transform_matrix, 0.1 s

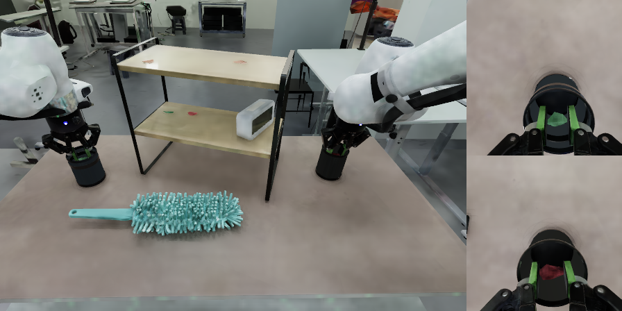R 544 -343 226, 22 1 -98, 4 -100 -1, 33. L 523 399 229, 18 10 -98, 48 -88 0, 27. Camera -74 -9 674, 80 -3 -60, -3 -100 2
right matrix: 0.975 0.037 0.220 0.544 0.034 -0.999 0.015 -0.343 0.220 -0.007 -0.975 0.226; gripper: 0.033
left matrix: 0.857 0.483 0.181 0.523 0.472 -0.876 0.102 0.399 0.208 -0.001 -0.978 0.229; gripper: 0.027

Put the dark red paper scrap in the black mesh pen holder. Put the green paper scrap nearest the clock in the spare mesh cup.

right matrix: 0.974 0.029 0.225 0.546 0.028 -1.000 0.008 -0.344 0.225 -0.001 -0.974 0.224; gripper: 0.047
left matrix: 0.856 0.483 0.187 0.525 0.471 -0.876 0.106 0.400 0.215 -0.002 -0.977 0.226; gripper: 0.040
